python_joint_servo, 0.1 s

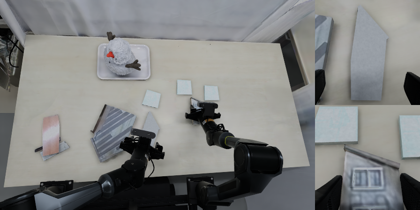R joints -5 111 -27 -7 -35 2, 368 -316 34, 71 1 -71, 1 -100 -1, 63. L joints -74 103 -63 33 41 -82, 196 -46 127, 43 -17 -89, -26 -96 6, 93. Camera 154 -1 871, 25 -13 -96, -1 -99 13
right.servo_j([-0.080, 1.933, -0.475, -0.117, -0.606, 0.041])
right.gripper.move(0.063)
left.servo_j([-1.291, 1.803, -1.101, 0.584, 0.716, -1.424])
left.gripper.move(0.093)

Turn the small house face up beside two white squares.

right.servo_j([-0.091, 2.023, -0.476, -0.117, -0.730, 0.002])
right.gripper.move(0.022)
left.servo_j([-1.336, 1.885, -1.091, 0.730, 0.687, -1.532])
left.gripper.move(0.094)
